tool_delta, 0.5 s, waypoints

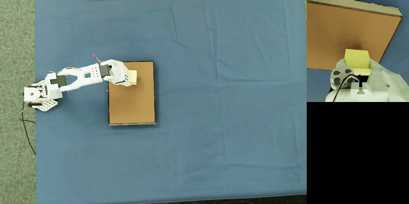R -55 1129 178, 38 92 8, -18 -1 98, 35. Camera 1209, 3 100 8, 100 -3 0

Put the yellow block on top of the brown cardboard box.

R505473501504501505487
